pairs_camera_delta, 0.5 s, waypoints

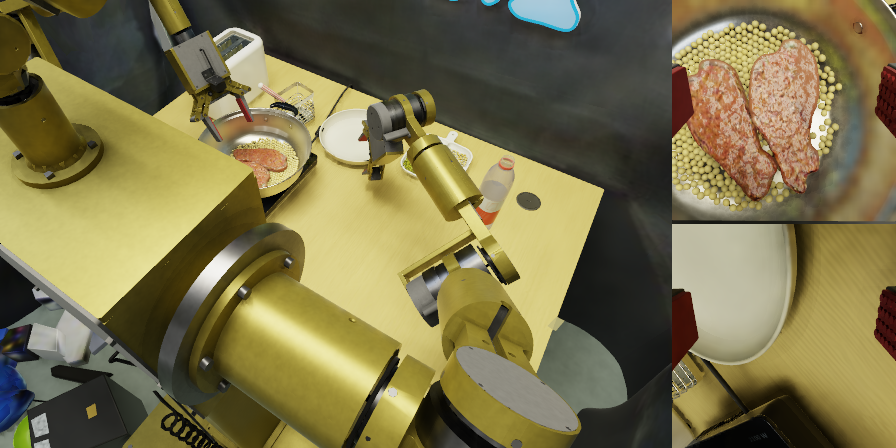R 72 -171 1097, -23 9 97, 11 99 -7, 77. L -223 -208 968, 39 79 47, -69 59 -43, 79. Camera 863, 0 -58 -81

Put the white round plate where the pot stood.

R: position x=+0 y=+4 z=+22 rotation rx=-0.1 ry=+0.0 rz=+0.0 grip=-46 | L: position x=+0 y=+0 z=+0 rotation rx=+0.1 ry=-0.1 rz=-0.4 grip=+2
